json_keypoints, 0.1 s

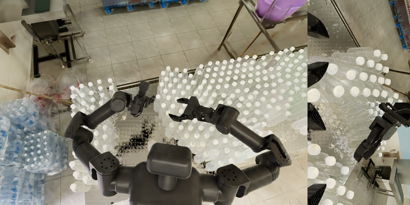R 436 -32 270, 37 79 -50, 91 -42 0, 105. L 515 124 257, 67 -21 -71, -30 -95 -1, 50. Camera -15 53 1196, 46 3 -89, 9 -100 1
{"right": {"points": [392.1, -126.1, 329.6, 379.3, -5.5, 269.5, 492.9, -58.2, 269.8]}, "left": {"points": [434.2, 148.5, 341.8, 504.3, 90.2, 256.2, 525.6, 156.9, 256.9]}}

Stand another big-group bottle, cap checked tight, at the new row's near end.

{"right": {"points": [391.9, -125.9, 329.4, 379.1, -5.3, 269.4, 492.6, -58.0, 269.6]}, "left": {"points": [433.6, 125.9, 340.8, 503.1, 66.6, 255.4, 524.8, 133.6, 255.6]}}
